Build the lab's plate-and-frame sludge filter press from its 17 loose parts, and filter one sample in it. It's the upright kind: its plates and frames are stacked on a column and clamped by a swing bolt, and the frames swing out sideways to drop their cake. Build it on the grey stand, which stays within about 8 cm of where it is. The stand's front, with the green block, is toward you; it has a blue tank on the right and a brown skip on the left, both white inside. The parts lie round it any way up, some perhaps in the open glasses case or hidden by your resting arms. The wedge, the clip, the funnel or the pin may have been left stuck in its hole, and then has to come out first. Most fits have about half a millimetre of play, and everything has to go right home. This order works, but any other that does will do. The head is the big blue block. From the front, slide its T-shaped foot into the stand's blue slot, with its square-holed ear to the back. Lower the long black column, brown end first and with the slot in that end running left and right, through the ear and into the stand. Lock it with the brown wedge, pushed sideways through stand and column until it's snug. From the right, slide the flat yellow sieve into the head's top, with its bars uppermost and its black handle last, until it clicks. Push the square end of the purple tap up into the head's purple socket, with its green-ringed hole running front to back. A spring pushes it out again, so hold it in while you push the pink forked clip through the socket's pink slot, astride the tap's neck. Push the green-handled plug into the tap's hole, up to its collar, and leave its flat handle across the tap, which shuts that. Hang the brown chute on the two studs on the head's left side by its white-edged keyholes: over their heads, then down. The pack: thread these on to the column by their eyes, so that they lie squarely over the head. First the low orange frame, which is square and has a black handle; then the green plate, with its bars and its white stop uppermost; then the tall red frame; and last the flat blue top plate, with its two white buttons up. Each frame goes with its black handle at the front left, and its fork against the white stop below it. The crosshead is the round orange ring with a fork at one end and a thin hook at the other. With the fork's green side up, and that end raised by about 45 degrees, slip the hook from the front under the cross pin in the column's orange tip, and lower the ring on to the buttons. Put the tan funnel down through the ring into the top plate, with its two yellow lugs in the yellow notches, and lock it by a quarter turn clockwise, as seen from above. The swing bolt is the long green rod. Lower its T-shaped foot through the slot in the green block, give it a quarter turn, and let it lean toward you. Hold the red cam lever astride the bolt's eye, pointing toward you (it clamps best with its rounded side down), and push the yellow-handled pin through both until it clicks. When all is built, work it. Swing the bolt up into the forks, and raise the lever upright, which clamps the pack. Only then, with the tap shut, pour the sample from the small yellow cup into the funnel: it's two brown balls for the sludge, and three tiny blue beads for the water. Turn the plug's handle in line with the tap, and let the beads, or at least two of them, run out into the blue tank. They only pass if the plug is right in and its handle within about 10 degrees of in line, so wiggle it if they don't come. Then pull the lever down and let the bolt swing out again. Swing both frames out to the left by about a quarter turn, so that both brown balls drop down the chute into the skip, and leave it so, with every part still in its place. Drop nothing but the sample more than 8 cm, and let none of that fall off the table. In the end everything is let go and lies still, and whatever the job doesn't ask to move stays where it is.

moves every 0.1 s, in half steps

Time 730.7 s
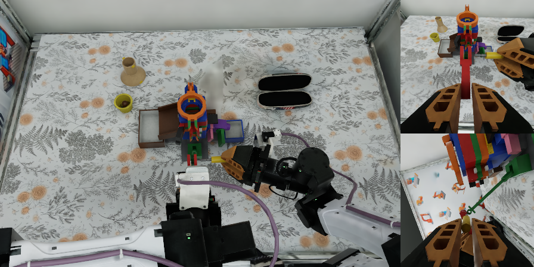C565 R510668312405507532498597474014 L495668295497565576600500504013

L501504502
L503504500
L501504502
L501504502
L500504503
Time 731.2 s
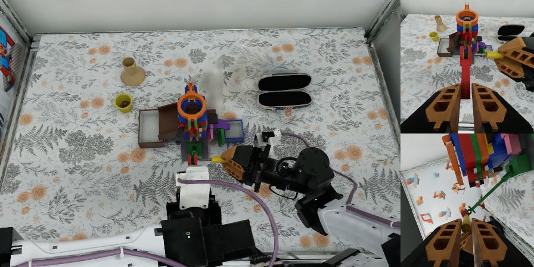C565 R510668312405507532498597474014 L495669295497566575600500504013

L501504502
L501504504
L501506504
L501506504
L501508504
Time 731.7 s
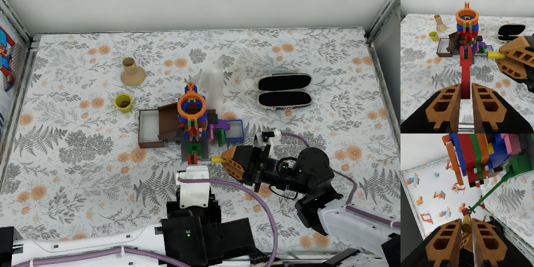C565 R510668312405507532498597474014 L495669296497566575600500504013

L501504502
hold
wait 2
R498504501 L501502502
R498506501 L501504504
R497508502 L500506507
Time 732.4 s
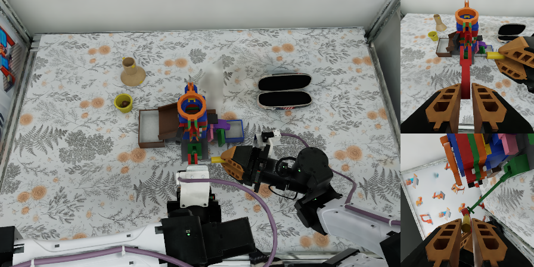C565 R510670312405508532499596473014 L495670296497566575600499504013

R497506502 L500506507
R497502502 L500506507
R496498501 L501506504
R494494499 L501504504
R494494499 L501502504
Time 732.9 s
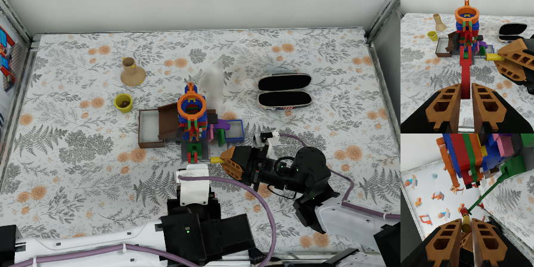C565 R509671313406508532499596472014 L495671297497566575600500504013

R494494499 L501502504
R494494499
R496494498
R497494500
R498494501
